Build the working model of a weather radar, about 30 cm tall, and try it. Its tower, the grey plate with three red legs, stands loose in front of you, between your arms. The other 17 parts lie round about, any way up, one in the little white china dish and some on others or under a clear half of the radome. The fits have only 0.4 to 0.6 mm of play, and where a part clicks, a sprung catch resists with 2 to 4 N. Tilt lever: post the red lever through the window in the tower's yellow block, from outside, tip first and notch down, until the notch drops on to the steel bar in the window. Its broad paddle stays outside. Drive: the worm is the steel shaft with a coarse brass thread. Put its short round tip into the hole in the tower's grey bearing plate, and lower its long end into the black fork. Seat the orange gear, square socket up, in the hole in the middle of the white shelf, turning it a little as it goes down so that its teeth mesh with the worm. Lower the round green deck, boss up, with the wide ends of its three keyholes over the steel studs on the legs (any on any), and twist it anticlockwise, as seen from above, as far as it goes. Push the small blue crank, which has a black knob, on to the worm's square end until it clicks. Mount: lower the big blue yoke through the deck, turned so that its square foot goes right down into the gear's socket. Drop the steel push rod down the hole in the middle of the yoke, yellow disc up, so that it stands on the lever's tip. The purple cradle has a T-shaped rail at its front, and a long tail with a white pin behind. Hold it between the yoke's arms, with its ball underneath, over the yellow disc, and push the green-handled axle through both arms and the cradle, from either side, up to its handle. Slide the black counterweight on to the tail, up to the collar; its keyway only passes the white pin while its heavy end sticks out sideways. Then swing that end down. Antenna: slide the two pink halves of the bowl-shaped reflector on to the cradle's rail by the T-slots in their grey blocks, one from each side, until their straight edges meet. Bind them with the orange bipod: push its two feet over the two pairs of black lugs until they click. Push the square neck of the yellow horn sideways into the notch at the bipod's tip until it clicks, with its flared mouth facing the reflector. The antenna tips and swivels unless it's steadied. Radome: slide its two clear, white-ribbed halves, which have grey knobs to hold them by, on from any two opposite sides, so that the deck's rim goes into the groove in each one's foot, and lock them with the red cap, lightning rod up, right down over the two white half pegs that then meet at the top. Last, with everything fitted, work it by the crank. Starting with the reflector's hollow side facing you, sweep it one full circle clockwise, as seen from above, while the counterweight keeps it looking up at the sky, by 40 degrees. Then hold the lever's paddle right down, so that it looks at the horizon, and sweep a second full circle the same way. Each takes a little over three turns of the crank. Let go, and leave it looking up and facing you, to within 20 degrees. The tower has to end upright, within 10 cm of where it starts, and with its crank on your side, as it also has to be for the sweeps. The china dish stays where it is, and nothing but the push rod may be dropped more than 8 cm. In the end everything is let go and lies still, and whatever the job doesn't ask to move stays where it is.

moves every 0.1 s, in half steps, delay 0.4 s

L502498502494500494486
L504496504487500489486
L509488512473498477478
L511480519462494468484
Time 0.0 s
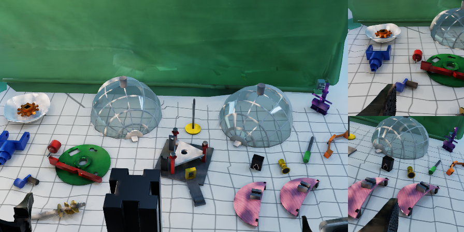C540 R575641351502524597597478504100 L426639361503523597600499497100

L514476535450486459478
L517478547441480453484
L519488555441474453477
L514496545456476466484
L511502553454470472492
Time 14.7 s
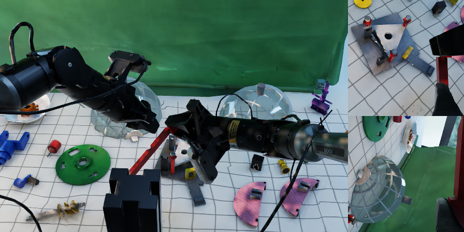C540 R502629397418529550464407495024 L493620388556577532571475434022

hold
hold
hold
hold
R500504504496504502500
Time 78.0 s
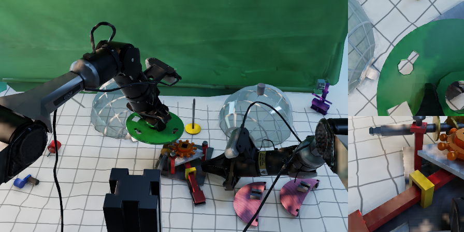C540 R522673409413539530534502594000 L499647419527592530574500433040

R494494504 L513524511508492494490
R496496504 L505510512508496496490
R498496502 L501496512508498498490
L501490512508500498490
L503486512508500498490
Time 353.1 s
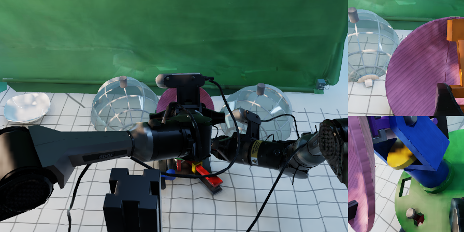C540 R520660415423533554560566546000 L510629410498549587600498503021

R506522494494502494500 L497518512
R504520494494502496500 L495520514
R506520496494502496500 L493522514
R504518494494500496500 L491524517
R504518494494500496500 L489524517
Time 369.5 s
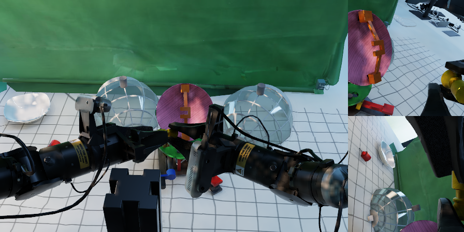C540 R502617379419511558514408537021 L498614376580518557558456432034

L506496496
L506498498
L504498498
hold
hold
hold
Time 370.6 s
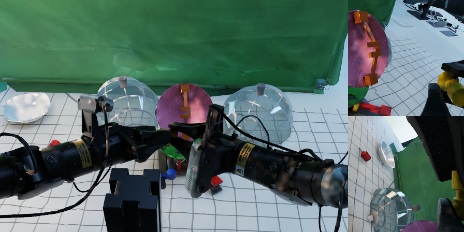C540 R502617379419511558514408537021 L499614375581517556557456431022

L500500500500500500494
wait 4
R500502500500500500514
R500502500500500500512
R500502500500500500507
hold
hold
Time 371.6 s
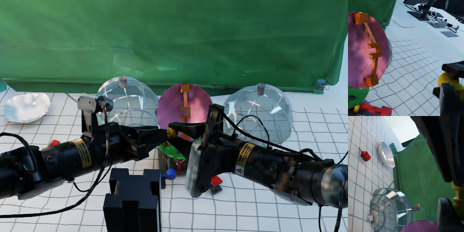C540 R502617379419511558514408537025 L498613376581517557558456431014

hold
R508500496
R514500491
R529496480
R542492470
R550490461
R552492455
R544494460
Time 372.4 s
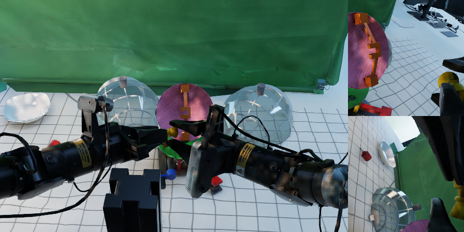C540 R504617378420512558514409538033 L499613376581517557558456431014

R536498466
R521500477
R509500485
R503498490
R504498492
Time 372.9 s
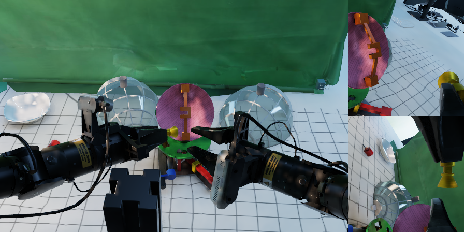C540 R513615372420511558515408537033 L499613376581517557558456431014

R504498492
R504500494
R504500496
hold
hold
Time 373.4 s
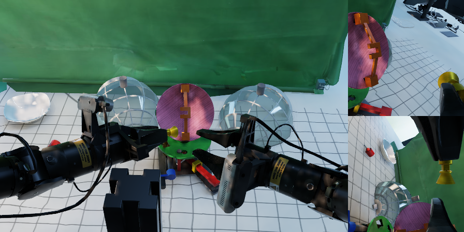C540 R514615370419511558514408537033 L499613376581517557558456431014

hold
hold
hold
R507500514500508500500 L502506506502500508490
R514498527498514500500 L505510512507500514490
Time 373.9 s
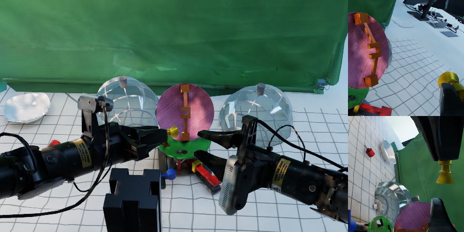C540 R515615370419511558514408537033 L499613376581517557558456431014

R533500556496528498496 L509518524514498529490
R551502583492540498500 L512526533520498545490
R576506610486554497495 L512532545527498561490
R595514625480564497500 L513536553532498570490
R613528622470570498495 L505538560532500578490
R620540616464572500500 L499538562533498582504
R623558595454568502500 L491534563533498584490
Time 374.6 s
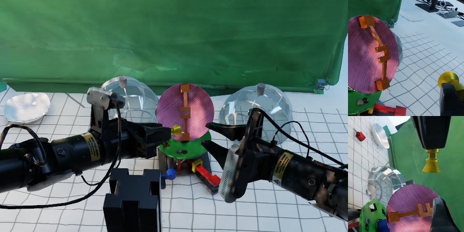C540 R521615380431512571522410537028 L501616381576527559565474428014

R621572580446566507500 L487528563533500584494
R605584552437560511500 L481520561531500584495
R590592533433554516500 L477514559529500585495
R561598509427544526500 L475508551525498583490
R536602494426536534500 L475504547522498579490
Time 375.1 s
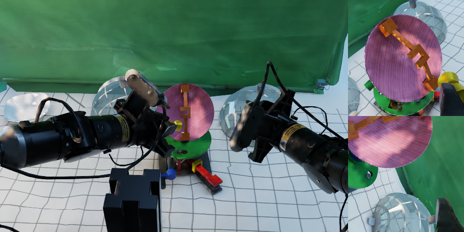C540 R545623402471533590543420543023 L502623393555550567564527428014

R495596482426520542500 L486504539518496565490
R465588476429512552500 L496504530515496553490
R435566478435502562500 L509508520510496536490
R415546481444494569500 L517510511507498522490
R401512493456488576500 L514508507505498512490
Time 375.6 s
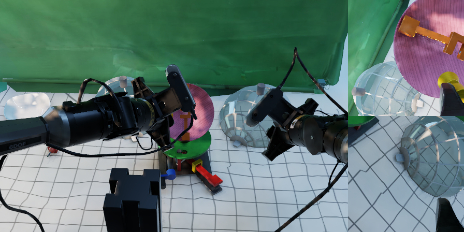C540 R558642404488570570570456556023 L500625403525560576537567435014

R394484504466484582500 L510504505504498506490
R397450522483482587500 L502498504
R404426533495482590500 L496496504
R426410540506486582500 L492494504
R444404543514488573500 L492494504
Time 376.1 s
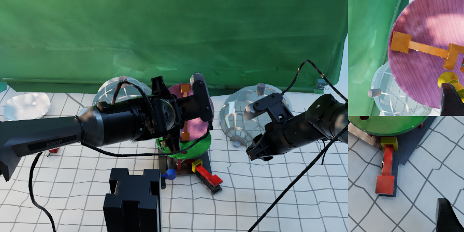C540 R544651402453578541578515561023 L505629405516561578525574437014

R466420536517492555500 L492494504
R477436525516492541500 L492494504
R487460513511494525500 L494494502
R488474505509492514500 L496496500
R490484501506492508500
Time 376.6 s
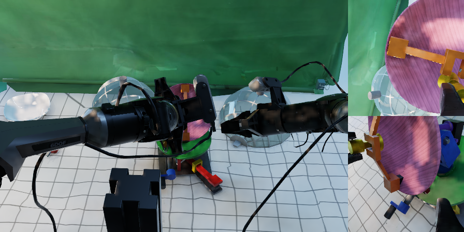C540 R532639409420547538559550563023 L505629406516560578525574438014

R492486498504492506500
R492488498504494506500
R492488498504494506500
R494490498504494504500
R496494498
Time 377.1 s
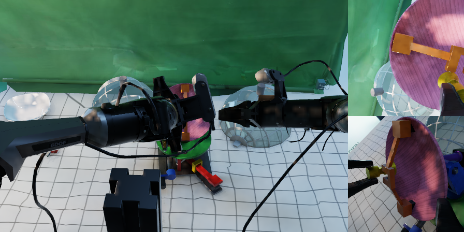C540 R531634412415535539553555565023 L504628406515560579526575439014

R498496500
hold
hold
hold
hold
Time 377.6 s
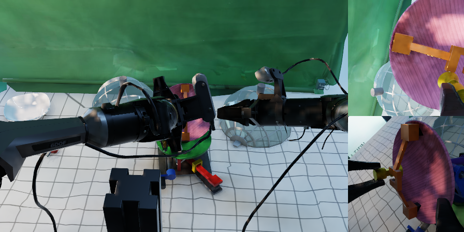C540 R530633412413533537550554568023 L504628406515560579526575439014

R492502502
R486506505
R474510509500502502500
R469512514
R465514516
R467516516
R475512513
R483510511
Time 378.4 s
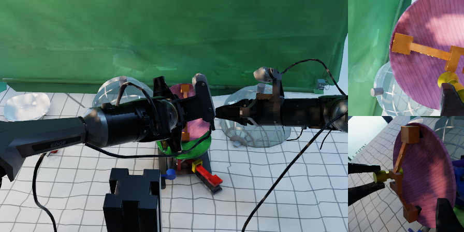C540 R527633413413531538549555568023 L504628406515560579526575439014

R490506509
R494506506
R498504506
R498504504
R498504504
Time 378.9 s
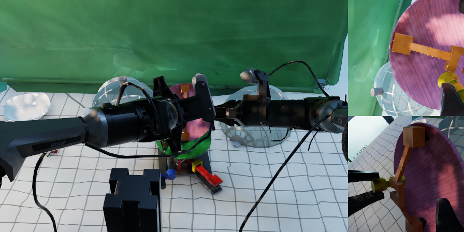C540 R522635414412531537548556568023 L504628406515560579526575439014

R498504502
R498504502
hold
hold
hold
R500500500500500500477
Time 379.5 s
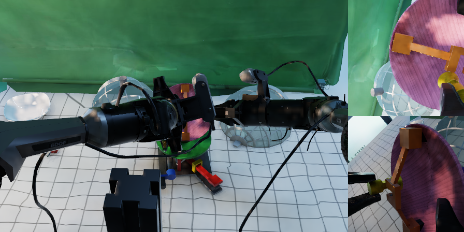C540 R523635415413531539550555567023 L504628406515560579526575439014

R500500500500500500477
R500500500500500500492
hold
hold
hold
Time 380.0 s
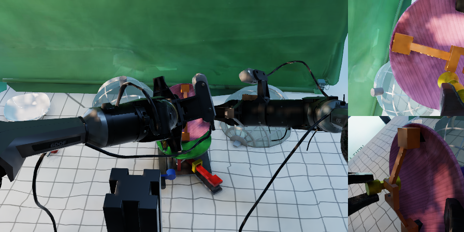C540 R522636415413532539550555567003 L504628406515560579526575439014

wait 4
L504498502498498502490
L510496501
L514498501
L516506499494500504490
L512512499494500504490
L508512498494500504490
L506514498
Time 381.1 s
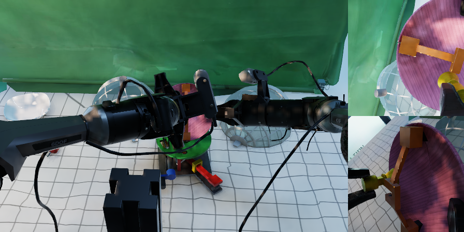C540 R522636415413532539550555567003 L505625406514559580527575440014

L508514500
L510512499496498504490
L512512499496498506490
L510512499496496506490
L512512499498498506490
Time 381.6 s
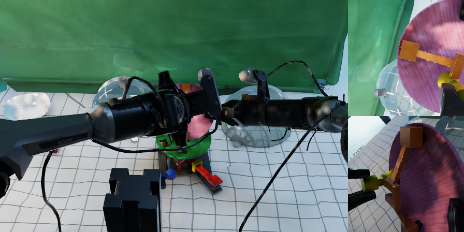C540 R522636415413532539550555567003 L507625406513560579526575439014

L514512499498496506490
L518512499496496506490
L520512499496494508490
L520512499498494508490
L520510497498496506490
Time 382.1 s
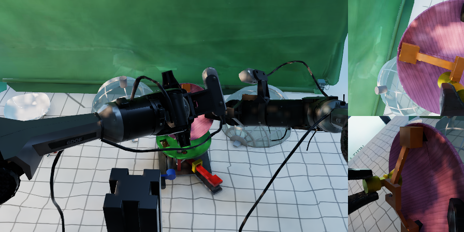C540 R522636415413532539550555567003 L507626407508561579526575439014

L522510497498498504490
L526510497
L528510496
L526510497498508500490
L524510499498510498490
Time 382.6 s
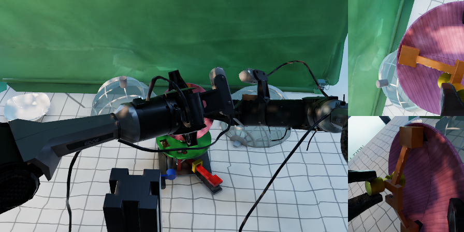C540 R523636415413532539550555567003 L509626407500561579526576441014

L522510499500514494490
L520510497500516492490
L520510497498514492490
L520510497498510494490
L520510497498508496490
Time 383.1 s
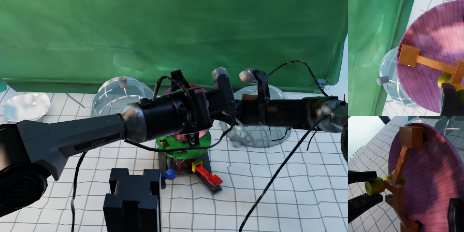C540 R523636415413532539550555567003 L509626407498561579526577441014

L520510497498508496490
L520510497498508496490
L520510497498508496504
L520510497500508496490
R496500498 L518508497500508496494
R496500496 L516508495500506498495
R496500496 L514508495500504498495
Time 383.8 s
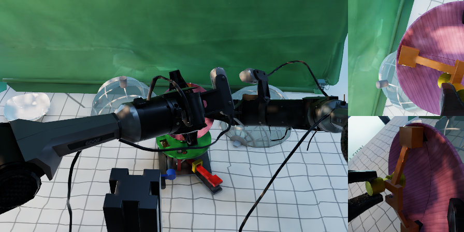C540 R523636416414532539550555567003 L509626407501561579526576440014

R496500496 L514508495
R496500496 L514508495
R496500496 L514508495
R496500496 L514508495
R496500498 L514506495
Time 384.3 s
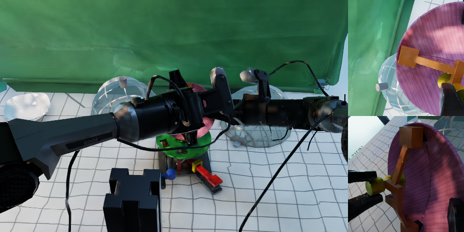C540 R523636416414532539551554567003 L509626408503561579526576440014

R496500498 L514508495
R496500498 L514508495
R498500498 L514506495
L514508495
L514508495
L514506495
L514508495
L514506495
L514506495
L512508495
L510508495
L508508496500502500490
L506508494
L504508494502502502490
L502510494
L500508494502500502490
L498508494
L502508494502496504490
L506508494502494506504
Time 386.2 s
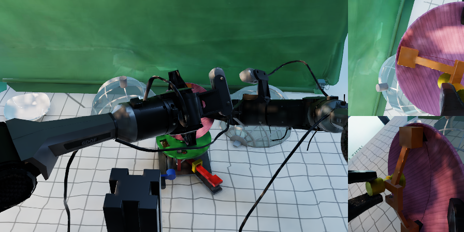C540 R523636416414532539551554567003 L509626407504561579525576440014

L508508496500492506500
L512506497500490506490
L510504497502490502490
L510506497502490496490
L510506497503490490490
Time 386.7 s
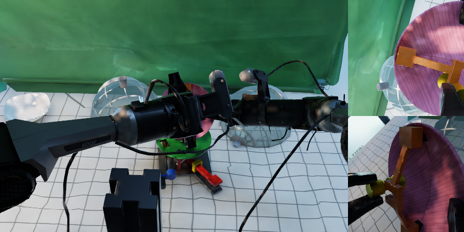C540 R523636416414532539550554567003 L509626407502560580525577442014

L510506497503488488490
L510506497503490488504
L510506497503490490490
L510506497502496496494
L510506497502502504495
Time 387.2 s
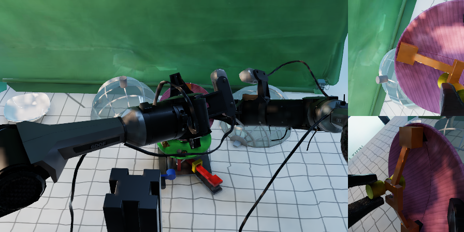C540 R523636416414532539550555567003 L509626407498559580532577444014

L508506500501506510495
L508506500499510512490
L508506500499512516490
L508504500499512516490
L508504500497512514490
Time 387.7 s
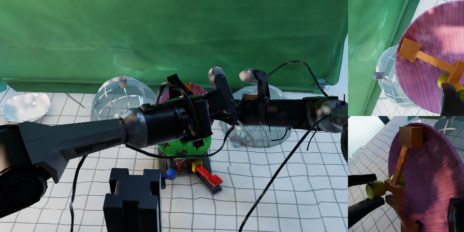C540 R523636416414532539550555567003 L509626407497559581537576446014

L508506500497510514490
L510506499497510512490
L510506499497512512504
L508506500497512514500
L510506499497512514490
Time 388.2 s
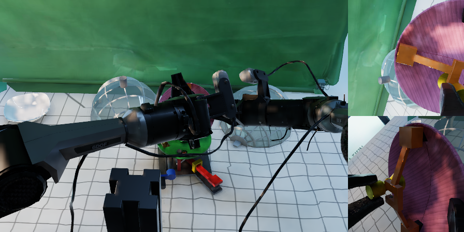C540 R523636416414532539550555567003 L509627407497559580525578443014

L510506497497508510490
L510506497498506506490
L512506497500500500490
L516506497502496496490
L516506497502492492490
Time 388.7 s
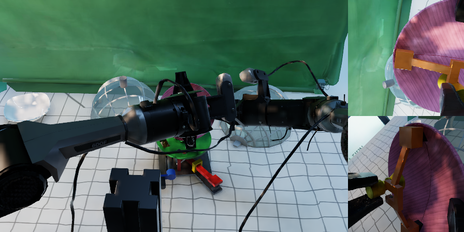C540 R523636416414532539550555567003 L509626407498561579513579440014

L516506497503490488490
L516506497503490488504
L518506497503490488500
L522504497503492488490
L526504497503496488490
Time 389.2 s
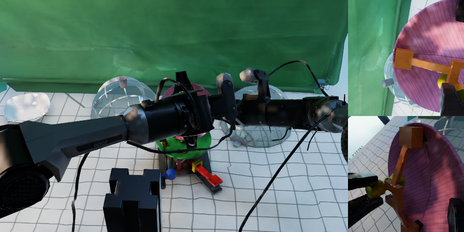C540 R523636416414532539550555567003 L509626407497561579517578440014

L530506496502500496490
L532506496502504504490
L534506496500508508504
L534506496499512510490
L530506498500514504494
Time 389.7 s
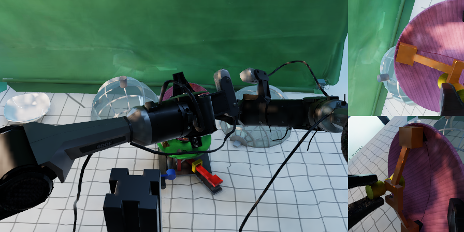C540 R523636416414532539551555567003 L510626407495560580528578443014

R496500498 L524504499502514496495
R496500498 L520506499501514490495
R496500498 L518506497503514488490
R496500498 L514506497503512488490
L512506497501510488490
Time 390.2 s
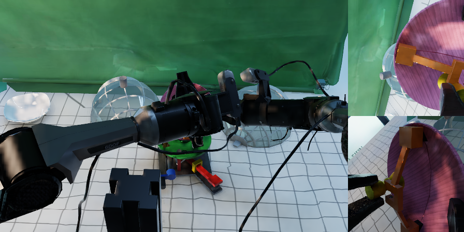C540 R523636416414532540551555567003 L510626407492560579523579442014

L514506497502508492490
L514506497502506494490
L514506497502504496504
L514506497500504498490
L514504497500504498494
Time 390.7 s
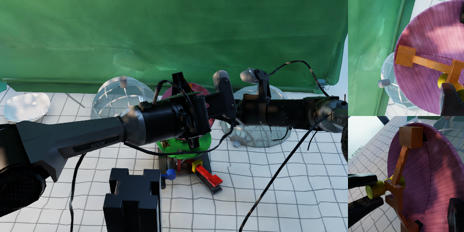C540 R523636416414532540551554567003 L510626407500560580524578442014

L514504499500504498495
L514504499500504498495
L514504497
L510506497500506498490
L506504498500508496490
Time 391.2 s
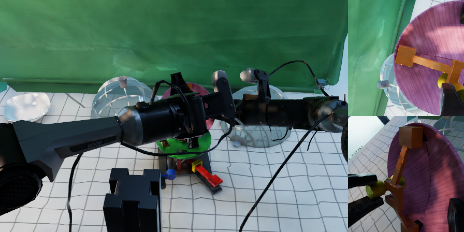C540 R523636416414532539551554567003 L509627407501560580525577442014

L502504498500508496490
L498506498500508496490
L496504498500506496490
L492504498500506496504
L490504499500504496490
